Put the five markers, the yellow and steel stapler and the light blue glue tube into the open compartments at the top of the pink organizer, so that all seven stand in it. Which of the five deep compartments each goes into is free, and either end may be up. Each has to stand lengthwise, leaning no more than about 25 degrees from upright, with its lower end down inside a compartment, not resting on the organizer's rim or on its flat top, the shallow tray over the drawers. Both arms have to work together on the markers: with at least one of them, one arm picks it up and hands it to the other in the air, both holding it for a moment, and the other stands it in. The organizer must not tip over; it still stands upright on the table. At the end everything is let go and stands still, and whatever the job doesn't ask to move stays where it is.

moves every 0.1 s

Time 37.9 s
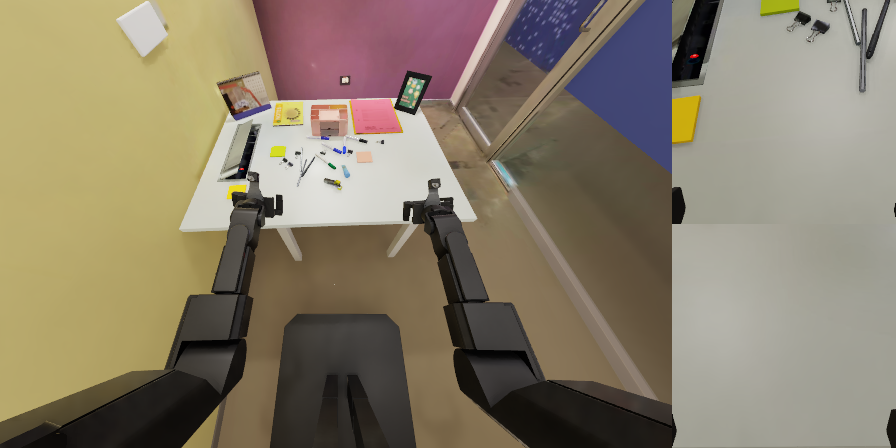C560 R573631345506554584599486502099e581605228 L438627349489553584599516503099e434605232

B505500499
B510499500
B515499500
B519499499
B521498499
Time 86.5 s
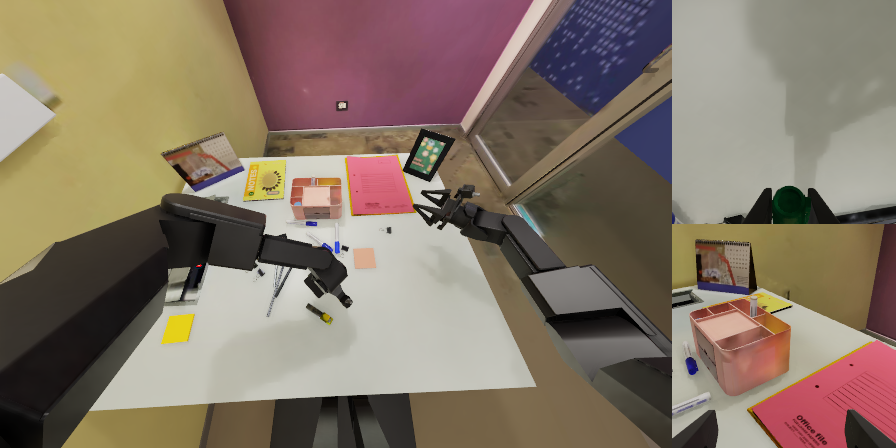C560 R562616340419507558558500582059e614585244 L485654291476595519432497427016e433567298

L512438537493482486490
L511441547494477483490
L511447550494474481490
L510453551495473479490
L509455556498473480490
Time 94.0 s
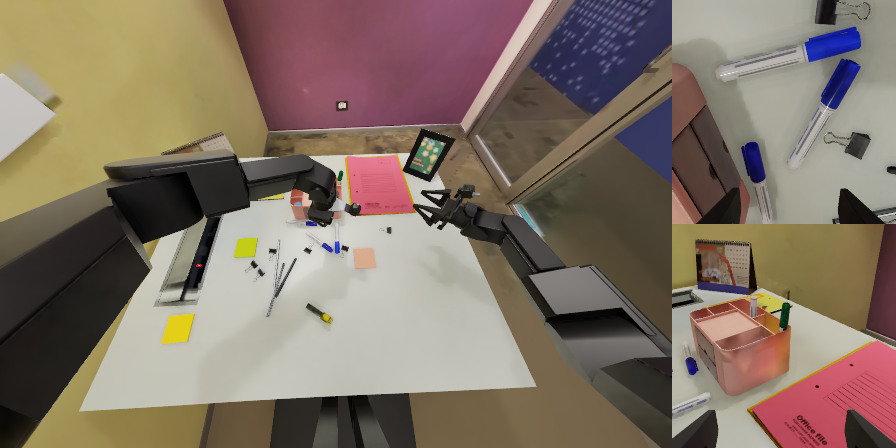C560 R562616340419507558558500582059e614585244 L490633331499600502474502403046e426553304

L502504470508531522500
L503509475508527518500
L505515477508524514500
L503520485504513507500
L504525488499504501500
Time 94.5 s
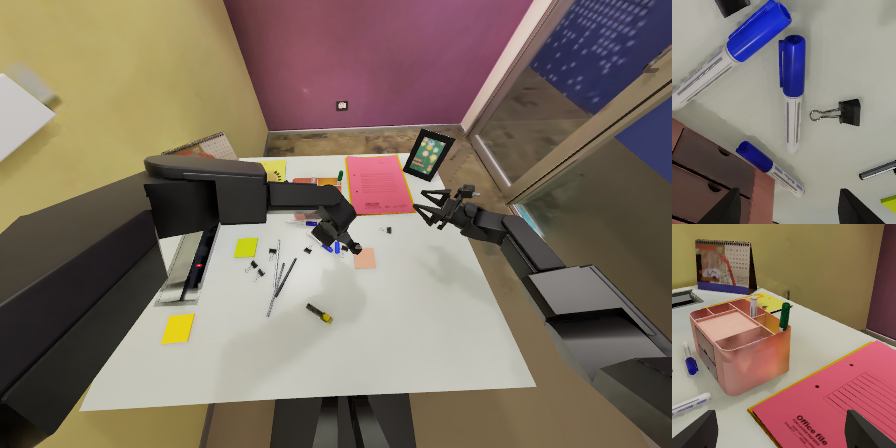C560 R562616340419507558558500582059e614585244 L490640320474594522436500423046e437555307

L500520496e510504500
L499514500e509500502
L499506502
L501502505
L501501503
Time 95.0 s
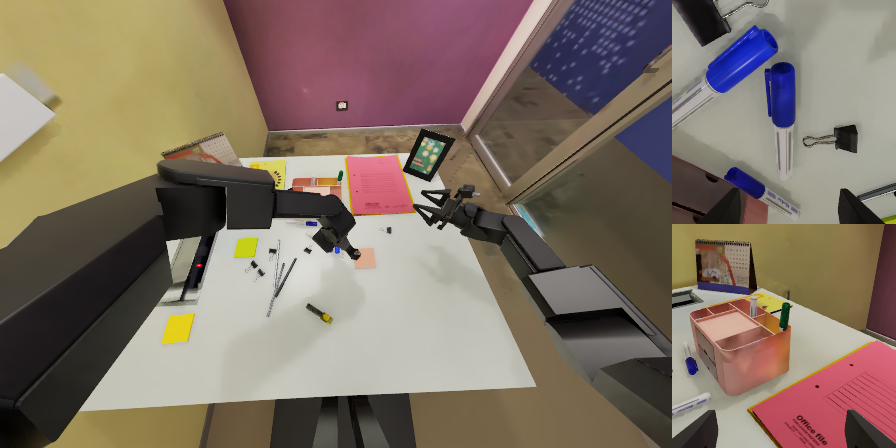C560 R562616340419507558558500582059e614585244 L489646319473594521437499423046e440557306

L501500502
L502499501
hold
hold
hold
hold
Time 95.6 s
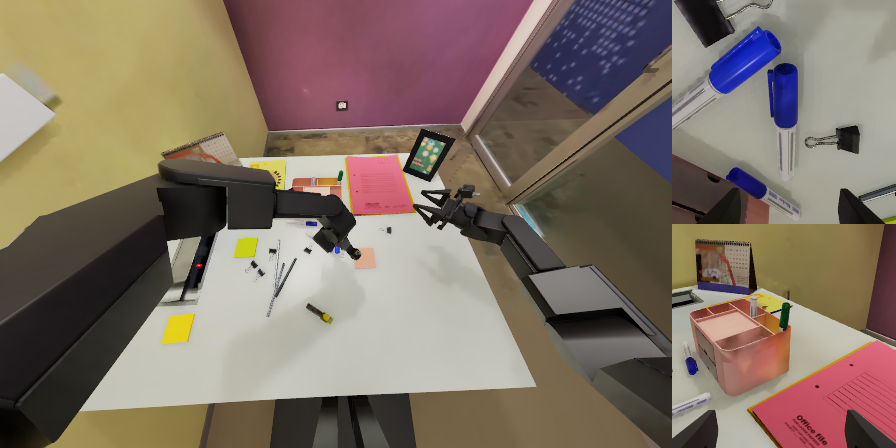C560 R562616340419507558558500582059e614585244 L490646319473594521437499423046e440557306

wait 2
L500505500500500500495
L500510500500499500495
L499520498
L498530495499498500500
L497528493498497501500
